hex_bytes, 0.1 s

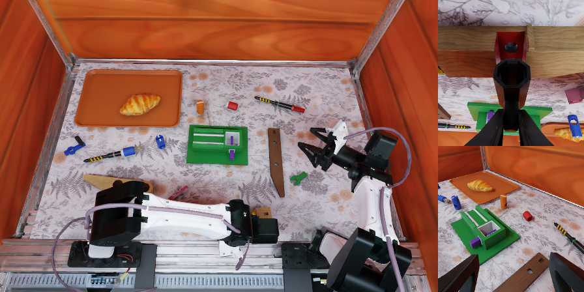R 272 746 432, -72 24 65, 67 0 75, 60. L 41 865 249, -7 87 49, -99 -1 -12, 11. Camera 957, 2 88 48, 100 -3 0

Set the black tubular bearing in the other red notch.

80080080080080080056D800800800800800800FFF
